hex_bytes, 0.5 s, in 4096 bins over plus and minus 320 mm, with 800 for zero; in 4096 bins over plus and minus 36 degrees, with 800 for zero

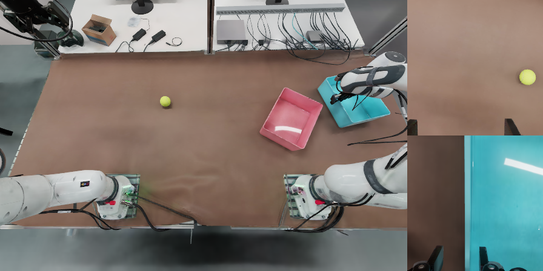R 788 853 514, 9 100 1, 97 -9 23, 38. L -520 408 514, -1 100 7, 98 0 21, 85. Camera 939, -2 94 33, 100 2 0

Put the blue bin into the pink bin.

7FE7FF7FC8007F1803FFA800800800800800800000
